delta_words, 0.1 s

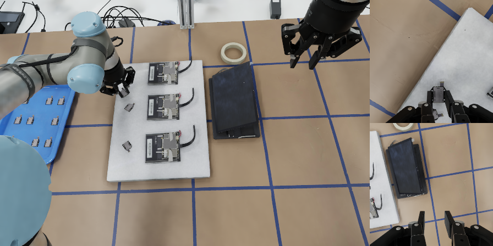R 232 419 329, 2 100 0, 99 -2 -15, 34. L -259 727 461, 0 100 0, 80 0 59, 24. Camera 778, -4 91 42, 100 5 0

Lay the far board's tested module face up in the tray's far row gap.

R open 1 L left 4 down 1 tipaway 0 close 24
